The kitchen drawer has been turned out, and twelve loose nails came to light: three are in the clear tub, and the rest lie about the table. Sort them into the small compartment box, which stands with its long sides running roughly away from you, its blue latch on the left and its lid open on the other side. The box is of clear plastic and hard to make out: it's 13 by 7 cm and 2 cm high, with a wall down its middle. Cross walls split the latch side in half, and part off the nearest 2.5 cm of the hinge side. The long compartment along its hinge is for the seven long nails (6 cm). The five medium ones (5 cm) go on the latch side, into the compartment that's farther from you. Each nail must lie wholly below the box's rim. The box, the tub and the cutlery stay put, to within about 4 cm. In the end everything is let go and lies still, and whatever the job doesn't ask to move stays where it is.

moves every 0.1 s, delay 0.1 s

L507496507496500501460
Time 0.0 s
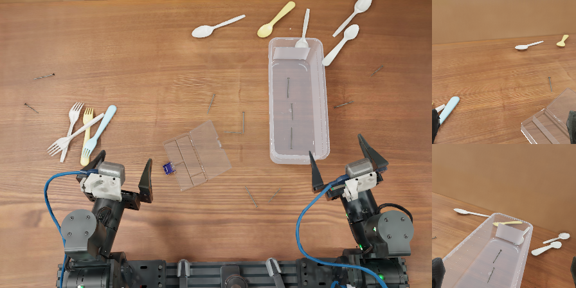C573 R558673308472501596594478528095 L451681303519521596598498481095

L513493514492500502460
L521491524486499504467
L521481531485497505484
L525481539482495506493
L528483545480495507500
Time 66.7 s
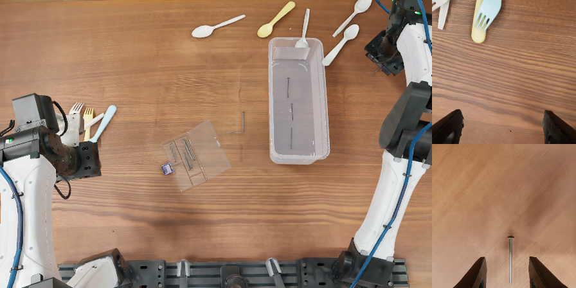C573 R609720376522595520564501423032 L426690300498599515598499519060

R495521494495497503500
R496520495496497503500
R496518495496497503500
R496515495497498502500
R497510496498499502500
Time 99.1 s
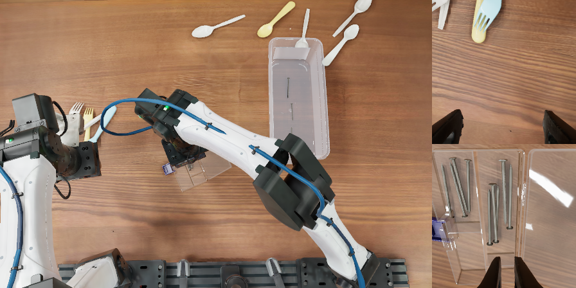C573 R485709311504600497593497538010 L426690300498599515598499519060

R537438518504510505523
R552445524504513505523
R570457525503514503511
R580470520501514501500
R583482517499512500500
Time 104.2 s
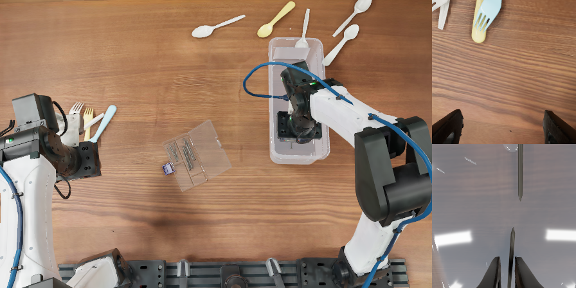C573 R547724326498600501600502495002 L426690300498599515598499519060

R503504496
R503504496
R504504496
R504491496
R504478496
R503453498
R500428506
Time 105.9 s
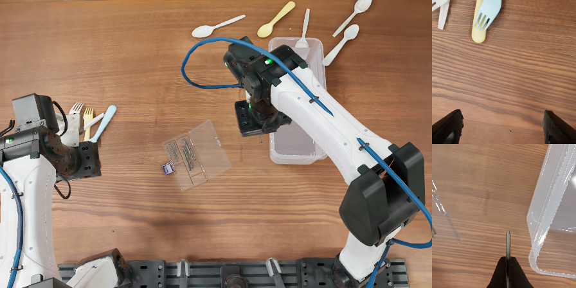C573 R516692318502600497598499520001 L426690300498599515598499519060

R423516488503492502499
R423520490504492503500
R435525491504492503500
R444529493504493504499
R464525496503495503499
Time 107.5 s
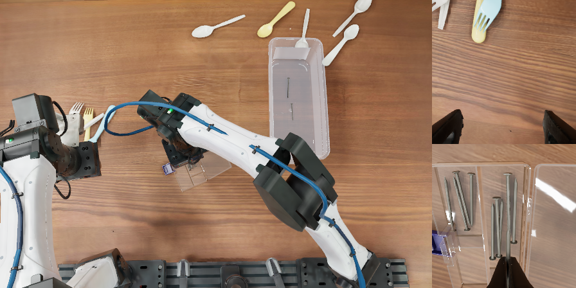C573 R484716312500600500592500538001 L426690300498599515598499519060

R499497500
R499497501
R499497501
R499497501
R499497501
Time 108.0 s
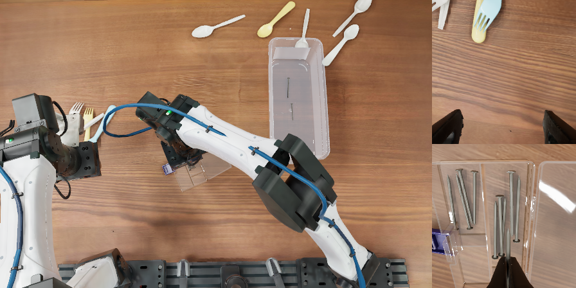C573 R483716312500600500593500538001 L426690300498599515598499519060

R499497501
R499497501
R499497501
R499497501
R499497501
R499497501
R499497501
R499497501
R499498501
R499498501
R499498501
R499498501
R499503501
R500508500
R501511500
R502515499
R505517497
R507519495497499497499
R508519494497499496500
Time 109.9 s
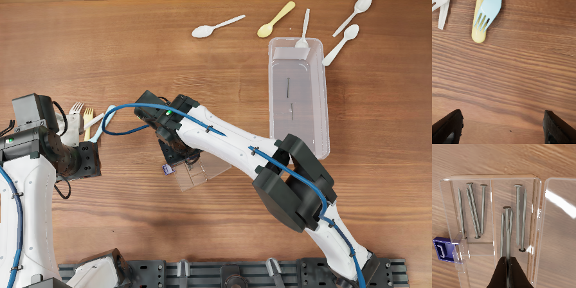C573 R481716313497600503593502538001 L426690300498599515598499519060

R508518494497500496500
R508518494497500496499
R508518494497500496500
R508518494497500496514
R508517494497499496509
R507506495497499497505
R505491497
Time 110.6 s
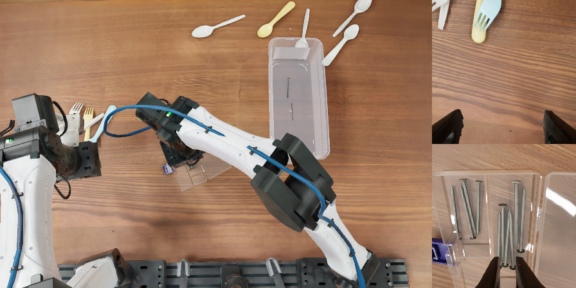C573 R483719313499600501593500538010 L426690300498599515598499519060

R503466499499500499500
R500445502500501501500
R500431512504503505500
R507427517505505506500
R524430524505508506522
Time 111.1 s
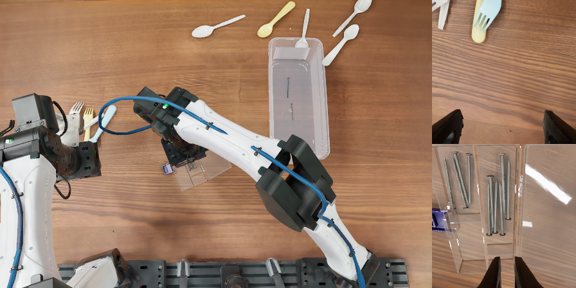C573 R487704311506600496593496537016 L426690300498599515598499519060

R535434533506510507522
R551444539506511506511
R559452540505510506500
R565462539504509505500
R569471535503508503500
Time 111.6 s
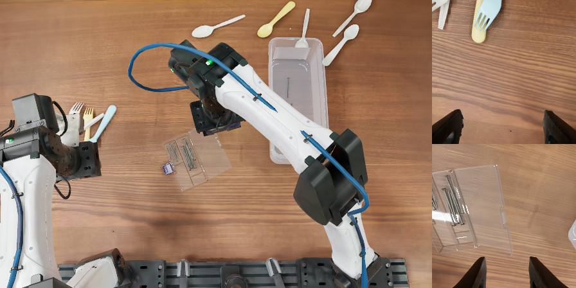C573 R507689325501600499598499520032 L426690300498599515598499519060

R571482531502507502500
R571488530501506501500
R568497529501506501500
R565505528502506501500
R553520522502505501500
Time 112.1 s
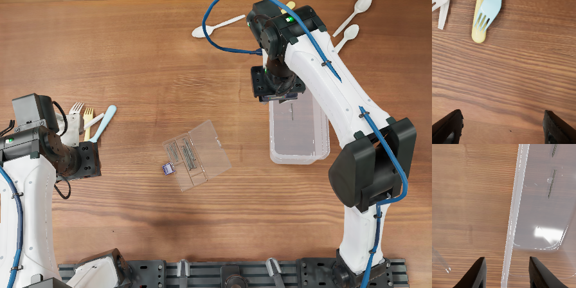C573 R536690339501600498600499504032 L426690300498599515598499519060

R543530518501504501500
R529542509500504501500
R519551505499504500500
R510548498497502500500
R506540495497502500500
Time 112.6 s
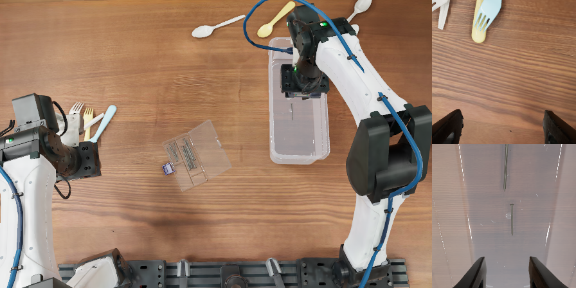C573 R547707345500600501600500496032 L426690300498599515598499519060

R504521496
R504508498
R503501500
R503501500
R503501500
R502501500
R502500500
hold
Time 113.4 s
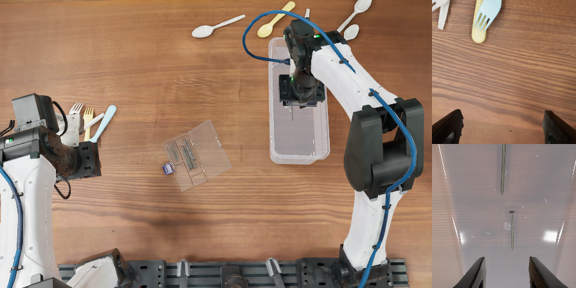C573 R548713344500600500600500496032 L426690300498599515598499519060

hold
hold
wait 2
R500507499
R500513499500499500500
R500517498
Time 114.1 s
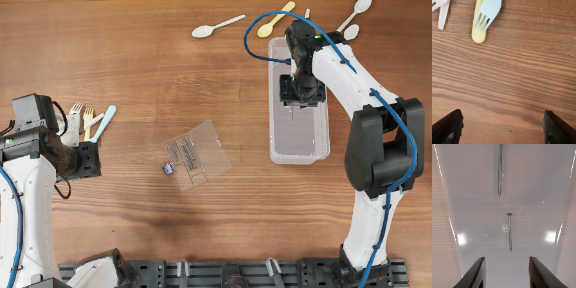C573 R548714345500600501600500496032 L426690300498599515598499519060

R500517498
R500516498
R500514498
R500512499
R500510499
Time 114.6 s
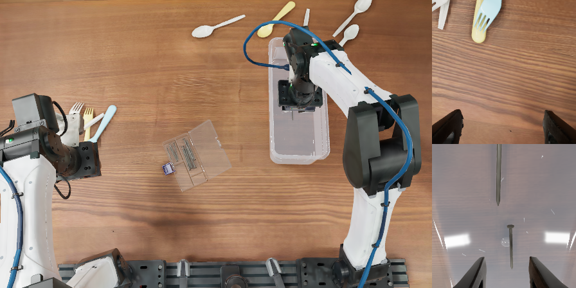C573 R548720344500600501600500496032 L426690300498599515598499519060

R500509499
R500509499
R500508499
R500507499
R500506499
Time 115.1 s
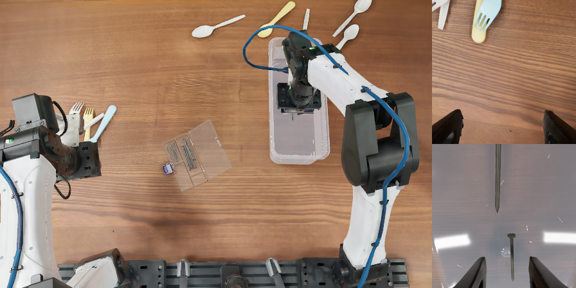C573 R548723344500600501600500496032 L426690300498599515598499519060

R500506500
R500505499
R500504499
R500503499
R500503499
R500503499
R500503499
R500503499
R500503499
R500503499
R500503499
R500503499
R500503499
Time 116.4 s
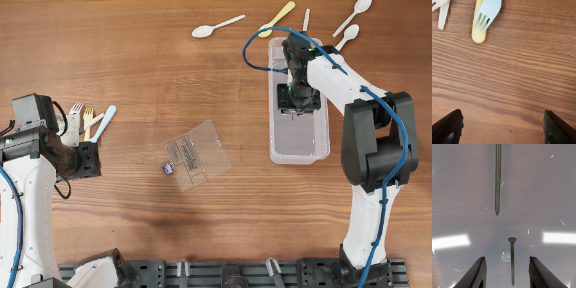C573 R548724344500600501600500496032 L426690300498599515598499519060

R500503499499500500468
R500503499499500500468
R503501498499500498490
R504501498
R504502498
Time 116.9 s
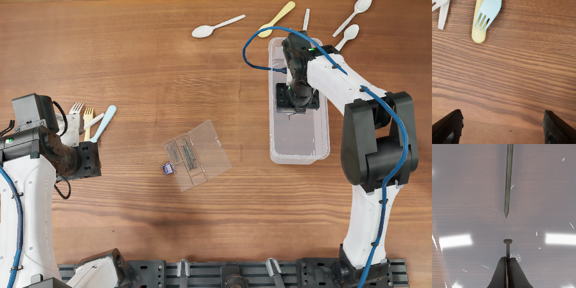C573 R547724345497600501600503496001 L426690300498599515598499519060

R504502498
R504489498
R504476498
R503452500
R500428509504500499500
R495411518509498501500
R491402519512497502500
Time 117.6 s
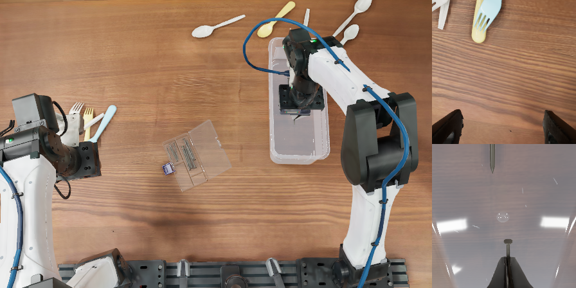C573 R549713339501599489600498496001 L426690300498599515598499519060

R479409514513495502500
R469420506513494502500
R449441494511491502500
R436454486510491503500
R428468481509491503500
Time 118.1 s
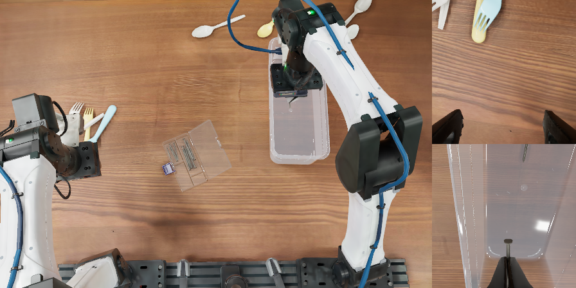C573 R533694338502600493600499510001 L426690300498599515598499519060

R425478478509493503500
R424487477508493503500
R424495477506494503500
R424502480506494503500
R425508480505495503500
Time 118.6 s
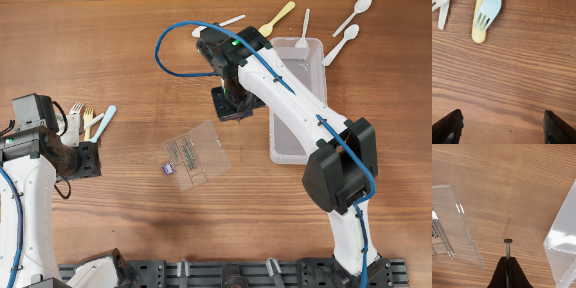C573 R505696327503600496597498525001 L426690300498599515598499519060

R425510480505494503500
R425511480505494504500
R433514482505495504500
R442516484504496504500
R461514491504498504500
